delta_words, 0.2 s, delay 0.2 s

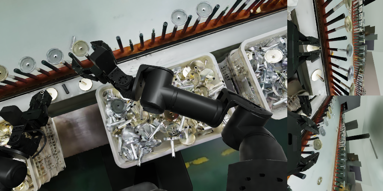R -233 604 239, -72 33 62, 68 11 73, 81. L -448 755 101, -11 57 81, 99 -2 15, 13. Camera 827, -1 99 12, 100 1 0

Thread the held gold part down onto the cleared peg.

R right 13 up 14 near 18 tipnear 11 cw 4 tipleft 9 open 1 L right 28 up 40 away 4 tipaway 3 ccw 5 tipright 12 close 13
